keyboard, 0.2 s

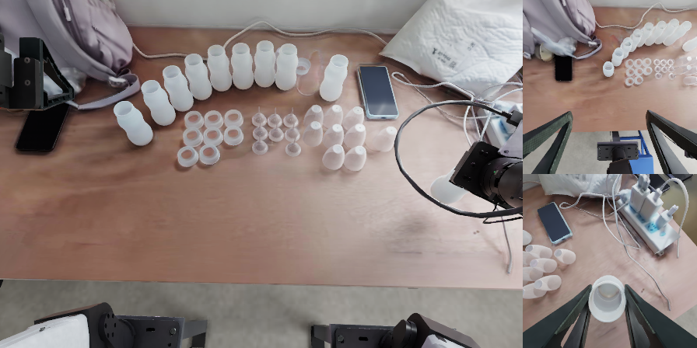R 345 425 209, 28 81 52, 86 3 -51, 43. L -279 260 233, 3 89 46, 100 -2 -2, 98. Camera 564, 0 90 43, 100 1 0

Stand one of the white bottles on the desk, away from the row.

R> d10 f6 s10 e1 x25
